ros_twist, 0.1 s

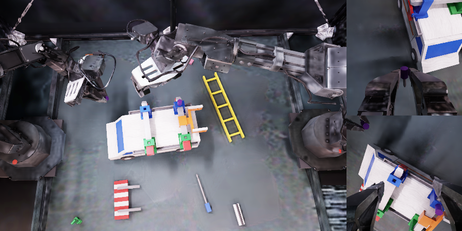R 113 70 207, 5 35 -94, 55 -79 -27, 67. L 125 221 124, -22 -55 -80, -98 13 17, 12. Camera -188 29 822, 34 -2 -94, -3 -100 1

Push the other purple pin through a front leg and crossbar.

right_twist: {linear: {x: -0.055, y: -0.024, z: -0.006}, angular: {x: -0.03, y: -0.50, z: 0.52}}
right_gripper: {position: 0.068}
left_twist: {linear: {x: -0.034, y: -0.074, z: 0.072}, angular: {x: -0.64, y: 0.17, z: -0.26}}
left_gripper: {position: 0.000}
